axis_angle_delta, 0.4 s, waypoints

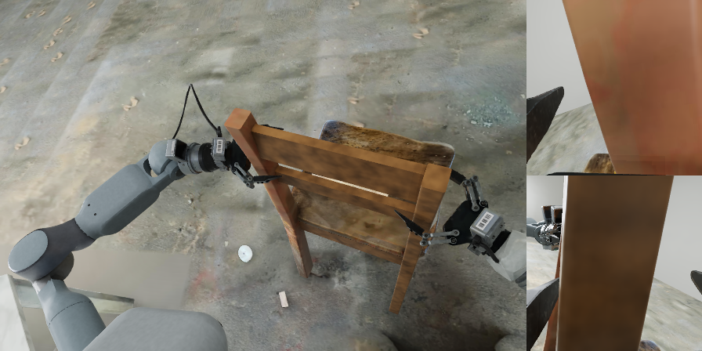R 390 -314 829, 59 79 15, 72 -60 34, 101. L 478 -67 827, -6 -99 15, -94 1 -34, 101. Camera 33 -215 1419, 53 25 -81, 13 -97 -21

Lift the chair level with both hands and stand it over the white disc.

right position: 1.2 1.0 4.1; rotation: 0.50 -0.84 0.20 4.8; gripper: 6.1
left position: 0.4 2.6 4.6; rotation: -0.66 -0.28 0.70 5.9; gripper: 6.1
